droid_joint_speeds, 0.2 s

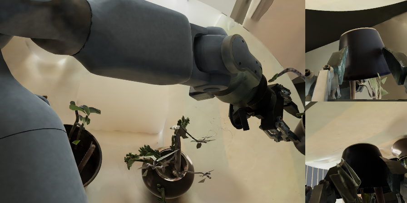R joints 48 -24 -96 120 -131 16 43, 354 -282 145, 46 63 -63, -79 61 2, 51. L joints 137 74 -87 -98 109 -5 -19, 393 -203 154, -6 -76 -65, 96 -23 18, 52. Camera -7 206 845, 55 -14 -82, -8 -99 12

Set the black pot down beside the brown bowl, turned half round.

[-0.07, -0.44, -0.50, 0.47, 0.02, -0.11, -0.96, 0.43, 0.14, 0.16, 0.13, 0.55, 0.37, 0.54, -0.73, 0.43]
